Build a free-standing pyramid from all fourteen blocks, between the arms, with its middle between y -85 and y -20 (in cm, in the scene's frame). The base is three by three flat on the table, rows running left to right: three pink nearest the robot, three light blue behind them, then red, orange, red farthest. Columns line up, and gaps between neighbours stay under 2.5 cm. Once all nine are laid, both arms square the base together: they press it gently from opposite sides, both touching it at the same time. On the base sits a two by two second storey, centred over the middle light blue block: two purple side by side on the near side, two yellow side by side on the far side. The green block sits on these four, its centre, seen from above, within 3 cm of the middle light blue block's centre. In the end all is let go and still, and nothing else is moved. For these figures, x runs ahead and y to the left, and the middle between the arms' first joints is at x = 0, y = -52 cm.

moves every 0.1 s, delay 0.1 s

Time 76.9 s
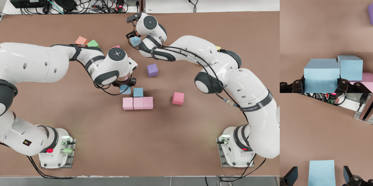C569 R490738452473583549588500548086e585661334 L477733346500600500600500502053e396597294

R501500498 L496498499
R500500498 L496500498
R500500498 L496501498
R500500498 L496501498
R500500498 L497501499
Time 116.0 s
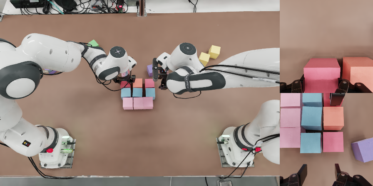C569 R530730352478598500498499600056e613595288 L476751360501600499600499501055e403607310

L500503500
L500503500
L500502501
hold
hold
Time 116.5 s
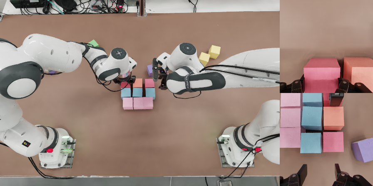C569 R530730352478598500498500600056e613595288 L475752360499600500600501502055e404607310

hold
L501499501
L501499501
hold
L501499501
L501499501
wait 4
L500500500500500500514
L500500500500500500514
L500500500500500500514
L500500500500500500509
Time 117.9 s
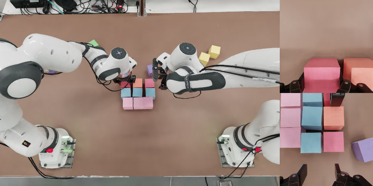C569 R530730352478598500498500600056e613595288 L476752360499600500600501502065e404607311

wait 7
R501506500 L498494498
R501513500 L497487497
R501531500 L497473497
R501548500 L496459497
R503561504 L495454496
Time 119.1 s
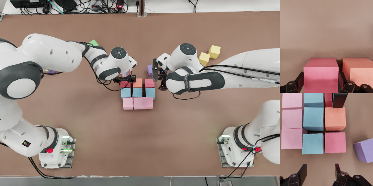C569 R529731350477597498499502600056e612596288 L476750361500600501600500502069e403606310

R504568508503499497500 L495455495499501500500
R504563510503499497500 L493466493499509500500
R501554511503498498500 L491478491500515500500
R499540511503498499500 L486489487501526500486
R498529511 L481495484502534500486
